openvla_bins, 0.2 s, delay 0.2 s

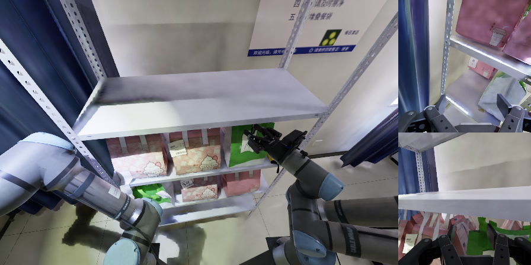R 209 -14 639, -59 -59 55, 81 -38 46, 60. L -646 174 890, 74 -5 67, 64 38 -67, 88. Camera 1140, 1 -69 -72

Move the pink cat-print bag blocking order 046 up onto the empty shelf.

103 131 129 140 125 132 114 129 139 144 143 138 131 255
